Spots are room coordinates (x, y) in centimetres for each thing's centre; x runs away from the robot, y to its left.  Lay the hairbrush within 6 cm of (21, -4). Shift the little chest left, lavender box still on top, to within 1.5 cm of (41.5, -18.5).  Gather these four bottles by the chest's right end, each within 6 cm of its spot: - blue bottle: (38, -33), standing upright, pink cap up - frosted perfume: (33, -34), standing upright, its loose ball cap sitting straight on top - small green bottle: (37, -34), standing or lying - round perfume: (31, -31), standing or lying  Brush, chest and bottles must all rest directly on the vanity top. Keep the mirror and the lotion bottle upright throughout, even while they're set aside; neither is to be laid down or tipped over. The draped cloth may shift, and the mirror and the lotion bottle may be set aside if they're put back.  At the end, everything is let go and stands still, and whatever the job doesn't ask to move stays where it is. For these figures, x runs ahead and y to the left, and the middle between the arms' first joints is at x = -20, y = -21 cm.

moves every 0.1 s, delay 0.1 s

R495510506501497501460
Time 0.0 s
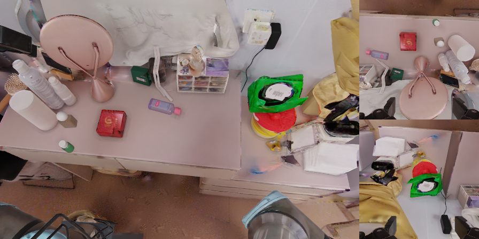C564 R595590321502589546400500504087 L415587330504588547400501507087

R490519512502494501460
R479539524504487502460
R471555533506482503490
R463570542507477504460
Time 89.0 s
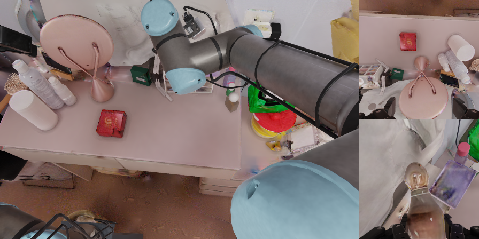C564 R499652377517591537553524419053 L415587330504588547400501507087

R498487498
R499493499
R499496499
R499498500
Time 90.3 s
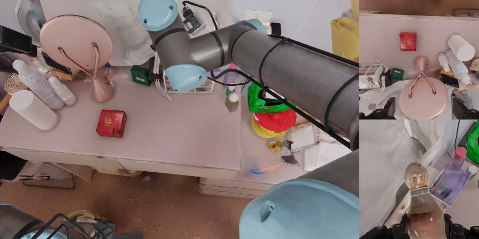C564 R499650374515591538556524421053 L415587330504588547400501507087

R534512427500473500490
R540517417500468500490
R544530420500463500490
R546541425500460500490
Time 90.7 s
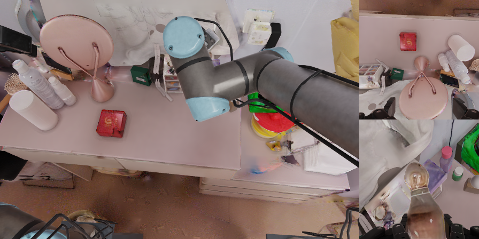C564 R509654354504591541576524439053 L415587330504588547400501507087

R547558441500457500490
R547571455500455500490
R541575474500460500490
R535575489501466500490
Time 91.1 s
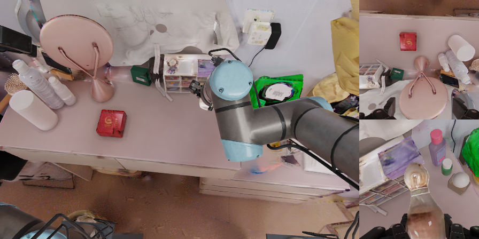C564 R519667344491591539591523466053 L415587330504588547400501507087

R526565500500476500490
R518556507500484501490
R512543509500491501490
R508533510500495501490
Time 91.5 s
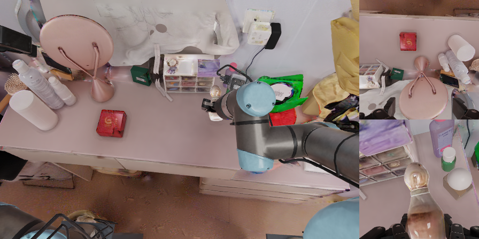C564 R525682344483591537596524485053 L415587330504588547400501507087

R505524508
R504517506
R502511504
R502507503
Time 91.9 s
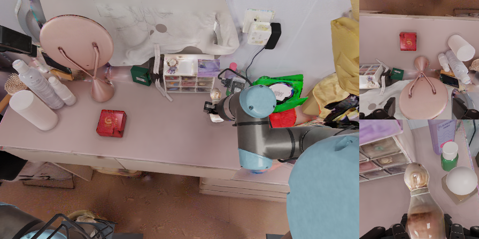C564 R526687346482591537596524486053 L415587330504588547400501507087

R501504502
R501502501
hold
hold
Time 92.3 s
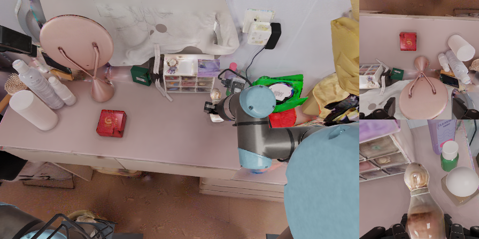C564 R526688346482591537596524486053 L415587330504588547400501507087

hold
R500501500500500500518
R500501500500500500518
R500500500500500500518
R500500499500500500518
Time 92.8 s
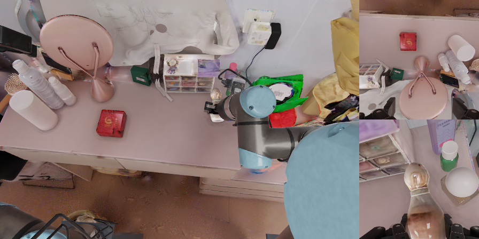C564 R526688346482591537596524486053 L415587330504588547400501507087

R500500499500500500518
hold
hold
hold
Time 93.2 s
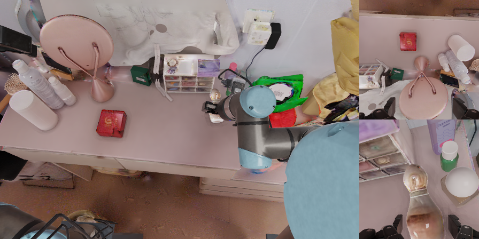C564 R526688346482591537596524486071 L415587330504588547400501507087

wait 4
R502488497
R504477492
R508458497501498502500
R511442502502495504500
R513430522505490508500
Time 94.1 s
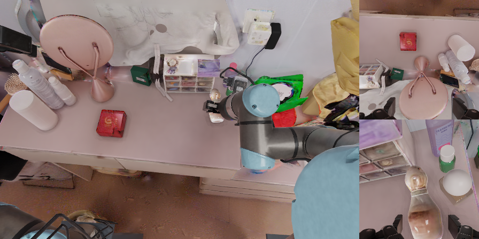C564 R528679346480591537596526488071 L415587330504588547400501507087

R514421540507486512500
R514421552508484514500
R514422558509483515500
R512431555508484514500
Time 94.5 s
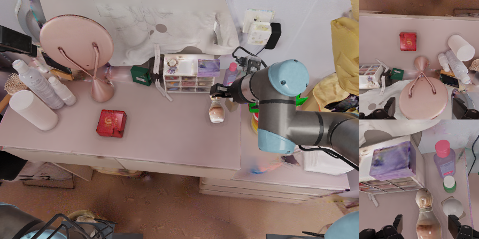C564 R530663355468586539594535500071 L415587330504588547400501507087

R511440550507486512500
R509454539506489510500
R507465530504492507500
R505479519503495505500
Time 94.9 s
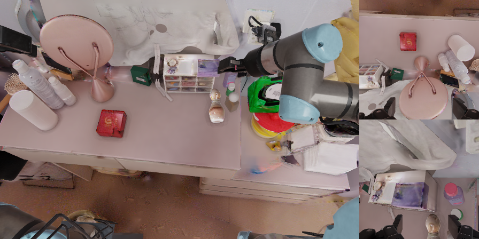C564 R533649366456580540589543512071 L415587330504588547400501507087

R503488512502497503500
R501494507
R501497504
R500499502
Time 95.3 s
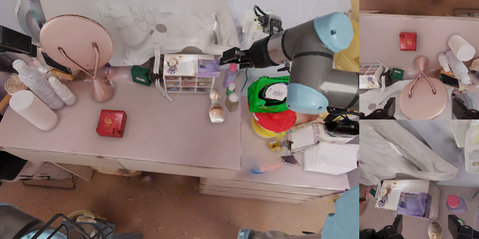C564 R533646369453579540588545515071 L415587330504588547400501507087

hold
hold
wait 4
R500500500500500500460
R500500500500500500460
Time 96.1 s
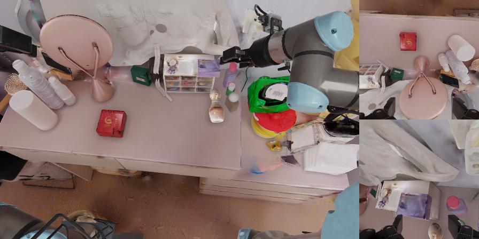C564 R533646369452578540588545516071 L415587330504588547400501507087

R502509504500500500460
R503519508
R505529512500500500460
R505537516500500500460
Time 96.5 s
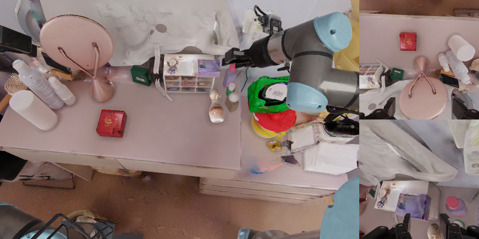C564 R534649370452578540588545516034 L415587330504588547400501507087

R503539516500500500466
R500539515500500500468
R494530512500500500474
R489522509500500500486
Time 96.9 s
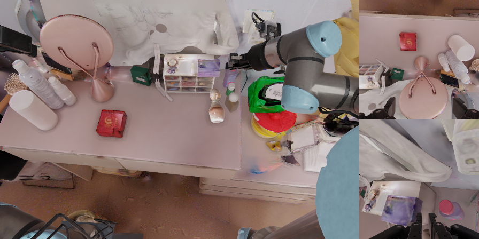C564 R534659374452578540588546515001 L415587330504588547400501507087

R485514506
R484507505
R484504504
R484502504
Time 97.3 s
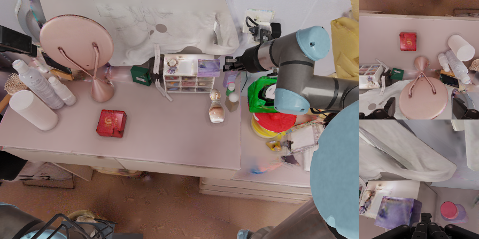C564 R531661376452578540588546515000 L415587330504588547400501507087

R485501504
R485500504
R489500503
R492499502
